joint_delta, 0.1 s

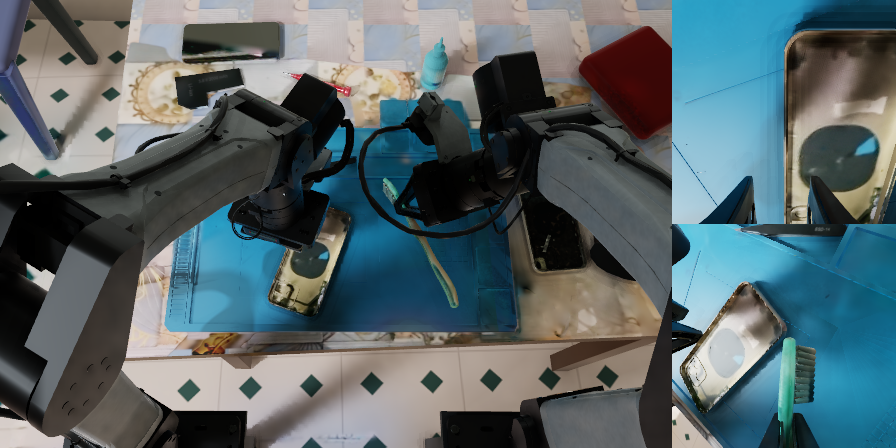R joints 11 88 52 -41 -34 -8, 273 -75 88, 9 58 -81, 41 -76 -50, 6. L joints -30 100 62 -54 0 -11, 250 75 42, -2 1 -100, -32 -95 0, 28. Camera 0 8 717, 37 0 -93, 0 -100 0

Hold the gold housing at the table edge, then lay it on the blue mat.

R500500500500500500494 L496505495511500500499
